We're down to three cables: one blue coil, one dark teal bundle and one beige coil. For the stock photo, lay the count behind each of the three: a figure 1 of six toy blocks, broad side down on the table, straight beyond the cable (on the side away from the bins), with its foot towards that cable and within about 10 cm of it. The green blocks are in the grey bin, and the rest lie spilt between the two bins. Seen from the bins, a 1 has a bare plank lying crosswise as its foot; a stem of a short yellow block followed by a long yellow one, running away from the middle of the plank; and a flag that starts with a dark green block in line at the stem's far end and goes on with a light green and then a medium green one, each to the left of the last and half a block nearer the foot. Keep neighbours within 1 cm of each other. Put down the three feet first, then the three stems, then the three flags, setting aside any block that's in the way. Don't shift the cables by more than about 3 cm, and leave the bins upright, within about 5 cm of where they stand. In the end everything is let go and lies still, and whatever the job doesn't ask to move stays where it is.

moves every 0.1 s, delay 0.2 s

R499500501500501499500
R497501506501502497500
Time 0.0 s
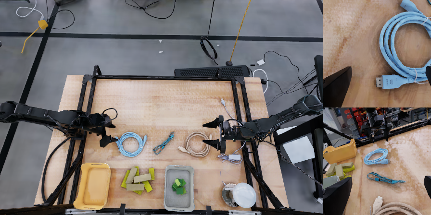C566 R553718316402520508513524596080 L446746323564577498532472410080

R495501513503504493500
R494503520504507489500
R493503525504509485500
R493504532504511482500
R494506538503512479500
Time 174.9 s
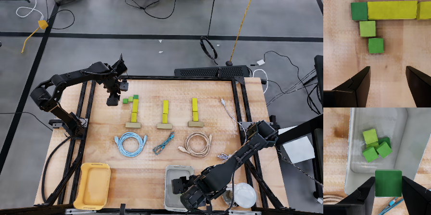C566 R529723266475597506404476484027 L447736372513599499499499400037

R477516569501501492490
R481517576500502491490
R487518581499502490490
R493517584497502491490
R501518586496502491490
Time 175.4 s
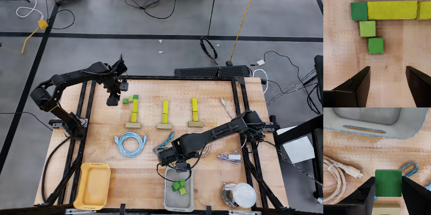C566 R519731302490599507401491487027 L447736372513599499499499400037

R508518587494503492490
R515517586493503493490
R523516581492502495490
R529515576491502496490
R532514570491503498490
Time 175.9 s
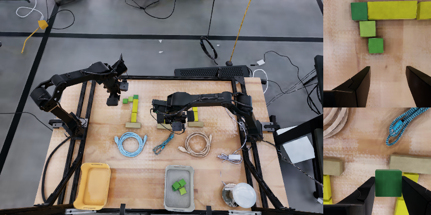C566 R525739345503600496400503492027 L447736372513599499499499400037

R536513563491503499490
R537512556491503501490
R537510548492503502490
R535508540493503503490
R530507531494502503490
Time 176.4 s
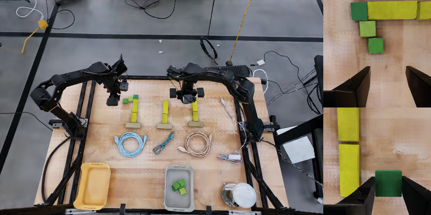C566 R542745375502598481400502497027 L447736372513599499499499400037

R525506524496502502490
R519504517497501502490
R511502509
R504501503
hold
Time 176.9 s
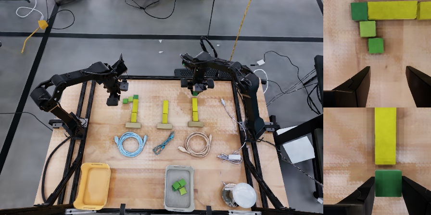C566 R554748386498596474400498500027 L447736372513599499499499400037

hold
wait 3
R499506501497500500490
R499511500495500500490
R499515500493501500490
R498515500493501500490
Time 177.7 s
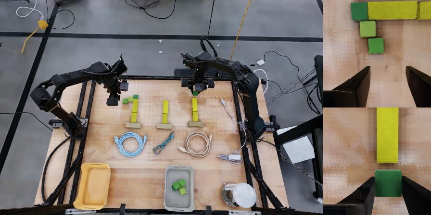C566 R554751386498595469400498500027 L447736372513599499499499400037

R499509500496501500490
R499505500
R500505498
R500505498
R500504500
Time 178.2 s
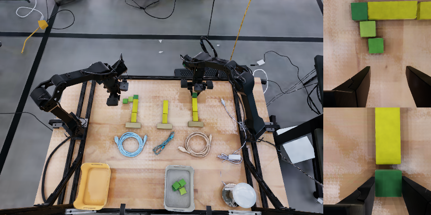C566 R554755386497594465400497501027 L447736372513599499499499400037

R500502500500500500514
R500501500500500500511
R500501500500500500508
hold
hold
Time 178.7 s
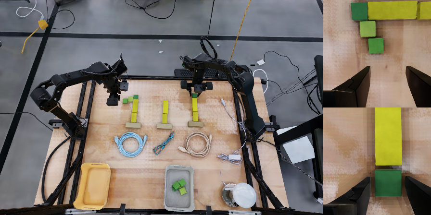C566 R554756386497594465400497501037 L447736372513599499499499400037

hold
R500480499
R501460499
R498449488
R496449476
R496470481
R498490494
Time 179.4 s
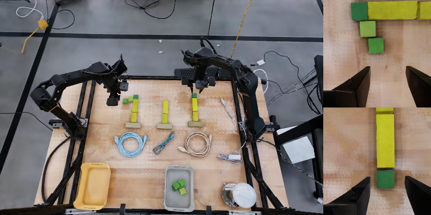C566 R553739381497594465400498501037 L447736372513599499499499400037

hold
hold
hold
hold
R498500498
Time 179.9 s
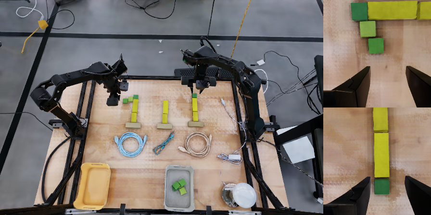C566 R552736379497594465400498502037 L447736372513599499499499400037

R491500492501498499500
R482500483501497499500
R473500473502496498500
R466500464503495498500
R462499454504494498500
R460499444505493498500
R460499434506492499500
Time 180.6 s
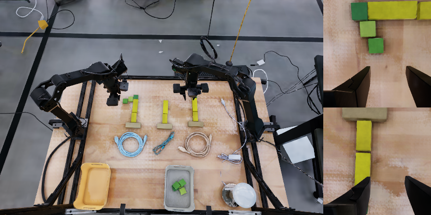C566 R536736362504595470400501492037 L447736372513599499499499400037

R462498424506492500500
R468498417505492500500
R475498411505492500500
R483498406505492501500
R492496404504491503500
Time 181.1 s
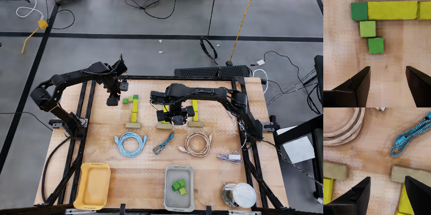C566 R520735322508598480403504478037 L447736372513599499499499400037

R501497406503492503500
R508497411502493503500
R515497416502494503500
R520497425501495503500
R521497437501495502500
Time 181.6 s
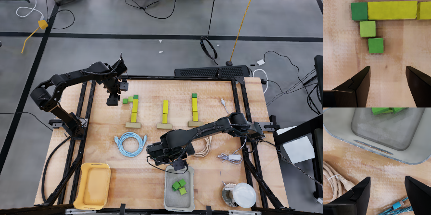C566 R522733277506599486406501465037 L447736372513599499499499400037

R520498450500496501500
R516498464
R511499478500499501500
R504499492
hold
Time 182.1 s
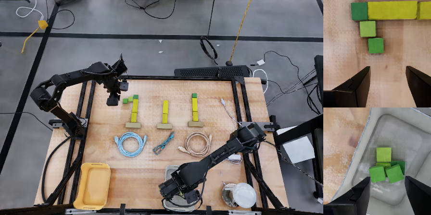C566 R530733257504599487408499460037 L447736372513599499499499400037

hold
hold
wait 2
R499506499
R500512499
R501515499
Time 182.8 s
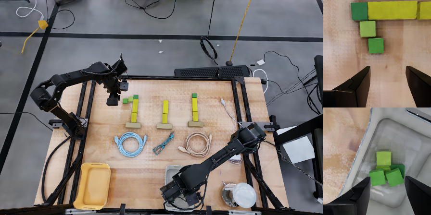C566 R530733257504599487408498461037 L447736372513599499499499400037

R501516499
R500515498
R500511499
R500511499
R501513499
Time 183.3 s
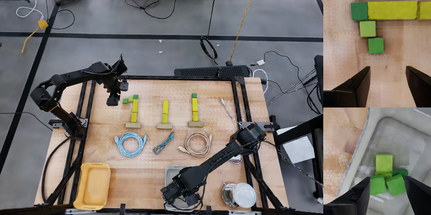C566 R530740256504599487408498460037 L447736372513599499499499400037

R501516499
R501516499
R501516499
R500510499
R500511499
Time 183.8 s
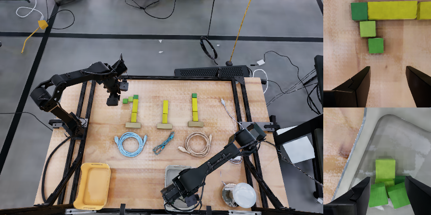C566 R530747256504599487408498460037 L447736372513599499499499400037

R501513499
R501510500
R500508499
R500509499
R501510499
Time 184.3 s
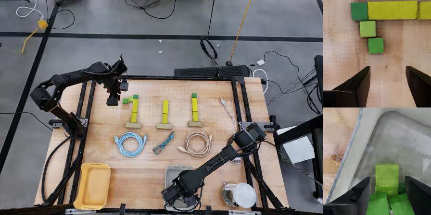C566 R530752255504599487408498460037 L447736372513599499499499400037

R501508499
R500505500500500500477
R500502501500500500477
R500501501500500499486
R501501500500500499488
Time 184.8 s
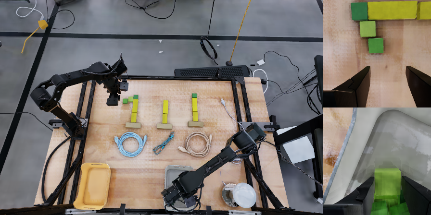C566 R530755255503599487408498460027 L447736372513599499499499400037

R501501500500501500488
R500500500500501500488
R499481504
R499460506
R498449507
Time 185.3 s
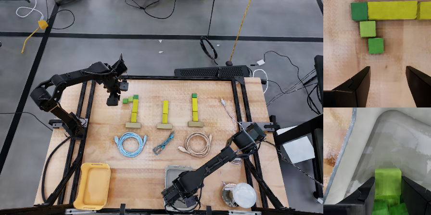C566 R530751255504599487408498461027 L447736372513599499499499400037

R498448506
R498451507
R498449507
R499470504
R500489501
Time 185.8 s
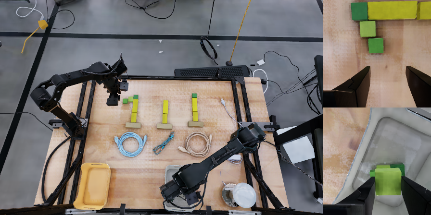C566 R529728259504599487408499461027 L447736372513599499499499400037

hold
hold
hold
hold
R498501504500502500490
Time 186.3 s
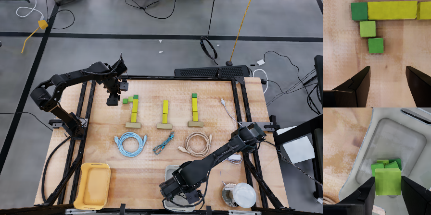C566 R529725259504599487408499461027 L447736372513599499499499400037

R491503514500507500490
R482505531501514500490
R475507547501521500490
R472510562500527500490
R472512576500533500490
R476514587500538500490
